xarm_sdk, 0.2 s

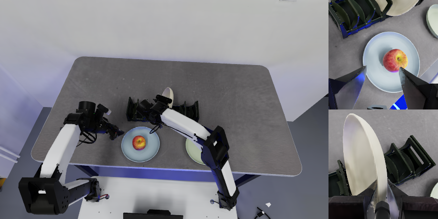R 383 -28 139, 66 -35 -67, -42 -90 6, 10. L 256 205 150, 28 -55 -78, -59 -74 31, 51. Camera -112 -10 913, 54 1 -84, 4 -100 1
right.set_servo_cartesian([382.7, -28.3, 138.6, 175.0, -47.8, -21.5])
right.set_gripper_position(95)
left.set_servo_cartesian([256.4, 205.3, 150.0, 158.2, -32.4, -26.3])
left.set_gripper_position(500)

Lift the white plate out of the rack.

right.set_servo_cartesian([382.3, -31.6, 147.7, 175.8, -47.7, -22.0])
right.set_gripper_position(0)
left.set_servo_cartesian([261.3, 207.6, 170.3, 151.7, -26.1, -18.1])
left.set_gripper_position(494)
